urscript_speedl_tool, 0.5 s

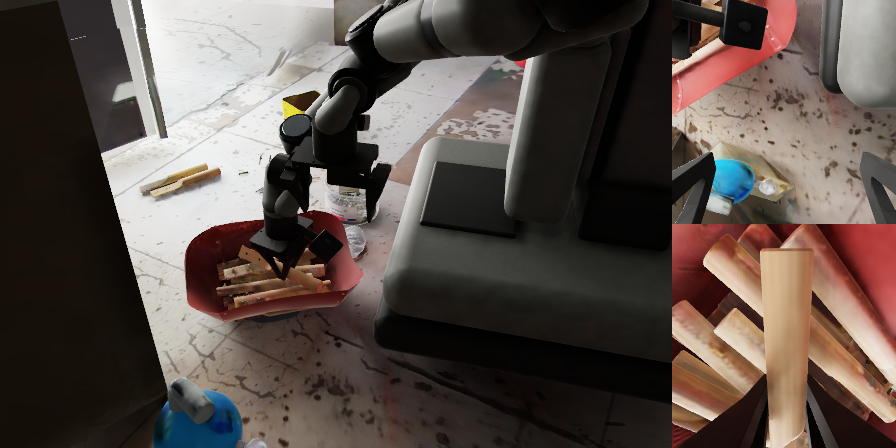R -98 688 792, -1 100 0, -51 0 -86, 20. L -3 466 665, 2 100 2, 96 -1 -28, 89. Camera 762, -1 59 80, 100 1 0

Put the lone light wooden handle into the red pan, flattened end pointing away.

speedl(in_tool([0.000, 0.000, 0.010, 0.00, 0.00, 0.00]), a=5) # right
rq_move(254) # right
speedl(in_tool([0.000, 0.000, 0.000, 0.00, 0.00, 0.00]), a=5) # left
rq_move(2) # left
